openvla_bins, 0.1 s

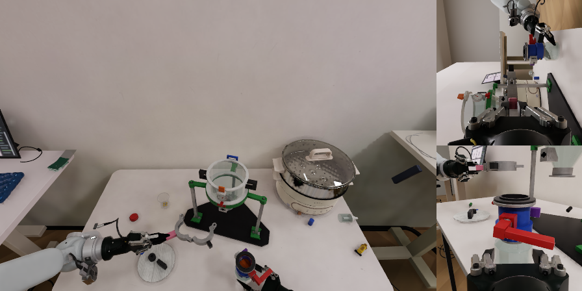R 89 440 712, -78 -15 61, 58 -52 62, 63. L -167 297 668, 98 -14 13, 2 76 65, 14. Camera 833, -1 -76 -65

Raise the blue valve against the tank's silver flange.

125 122 133 128 137 136 64 128 128 128 128 128 128 0
